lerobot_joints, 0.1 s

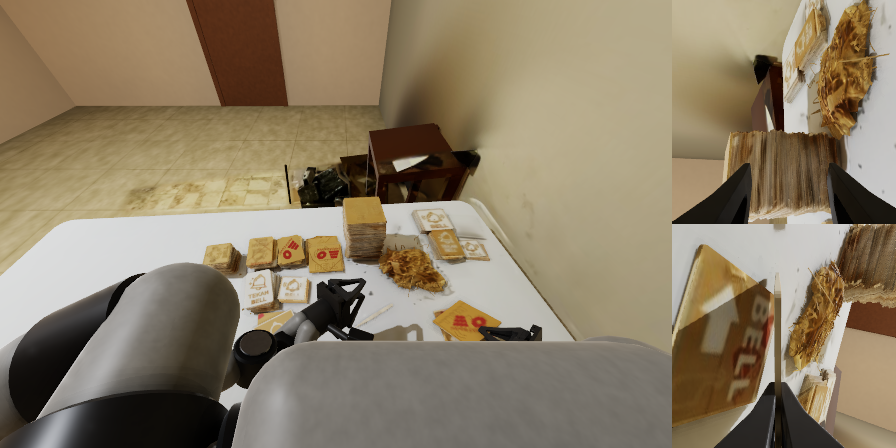R joints 50 11 59 -126 -60 -88 -19, 257 -270 57, 67 56 -48, 36 31 88, 2. L joints 13 76 -51 -145 -63 9 13, 315 9 137, 63 -75 -20, -31 0 -95, 39. Torso joints 609. Base. Camera 66 59 603, 69 0 -72, 0 -100 0
{"right_j1.pos": 49.8, "right_j2.pos": 10.7, "right_j3.pos": 58.6, "right_j4.pos": -125.7, "right_j5.pos": -60.4, "right_j6.pos": -88.3, "right_j7.pos": -19.4, "right_grip.pos": 3, "left_j1.pos": 13.1, "left_j2.pos": 75.6, "left_j3.pos": -51.3, "left_j4.pos": -144.6, "left_j5.pos": -63.1, "left_j6.pos": 8.9, "left_j7.pos": 12.5, "left_grip.pos": 44, "t1.pos": 609.4, "forward.pos": 0.0, "left.pos": 0.0, "turn_left.pos": 0.0}

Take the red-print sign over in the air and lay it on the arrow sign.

{"right_j1.pos": 49.5, "right_j2.pos": 10.2, "right_j3.pos": 58.0, "right_j4.pos": -125.7, "right_j5.pos": -63.7, "right_j6.pos": -88.2, "right_j7.pos": -16.1, "right_grip.pos": 0, "left_j1.pos": 12.9, "left_j2.pos": 75.6, "left_j3.pos": -51.5, "left_j4.pos": -144.5, "left_j5.pos": -63.1, "left_j6.pos": 8.9, "left_j7.pos": 12.6, "left_grip.pos": 45, "t1.pos": 609.4, "forward.pos": 0.0, "left.pos": 0.0, "turn_left.pos": 0.0}
